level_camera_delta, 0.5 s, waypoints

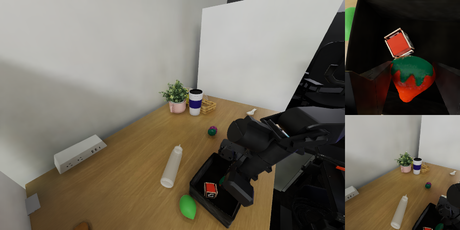R 149 374 202, -43 90 6, 57 22 79, 41. Camera 652, -2 53 85, 100 4 0

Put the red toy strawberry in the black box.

R499526500500499500494
